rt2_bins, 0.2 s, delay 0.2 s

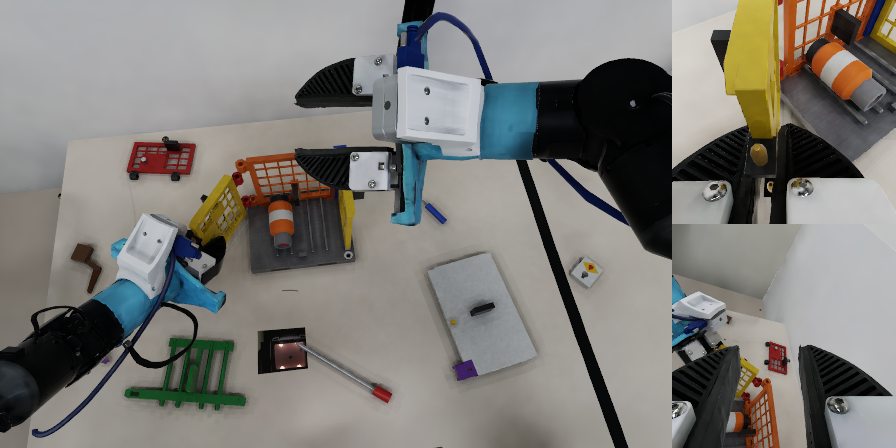R 379 -32 333, 32 88 -34, 87 -14 46, 39. L 397 126 61, 66 -48 -57, -59 -81 0, 8. Camera 119 -21 686, 41 -5 -91, -13 -99 0

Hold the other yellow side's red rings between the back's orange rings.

0 128 128 128 128 128 128 146 130 126 128 128 128 128 255
